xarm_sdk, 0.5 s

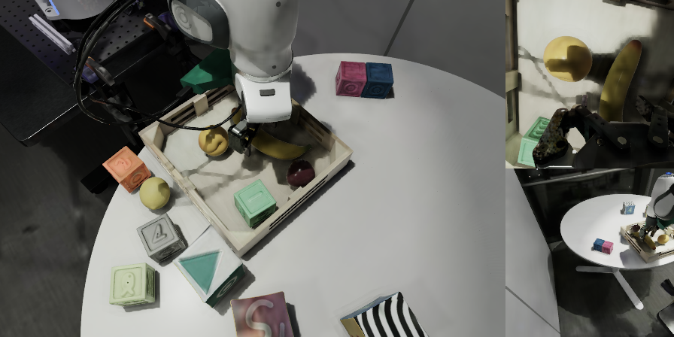R 544 2 28, 0 -1 -100, -7 100 -1, 79. Camera 764 -264 571, -30 34 -89, 75 66 0
arm.set_servo_cartesian([544.2, 1.9, 27.7, -179.7, 0.1, -176.1])
arm.set_gripper_position(765)

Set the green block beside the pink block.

arm.set_servo_cartesian([570.2, -31.0, 96.7, -179.7, -0.2, -182.1])
arm.set_gripper_position(763)
